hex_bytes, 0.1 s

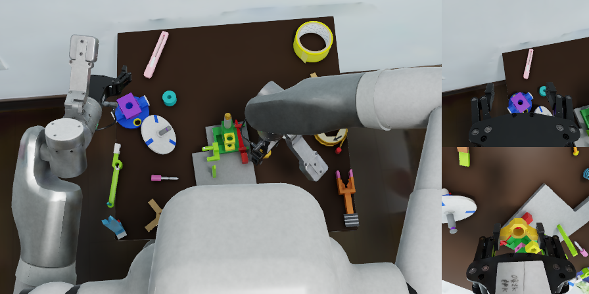R 101 1167 337, 1 100 -4, -66 -3 -75, 47. L -228 987 447, 6 59 81, 100 2 -9, 70. Camera 1291, 0 96 28, 100 0 0

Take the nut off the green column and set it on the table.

8497F38747F67F78E4825800800800800800800000
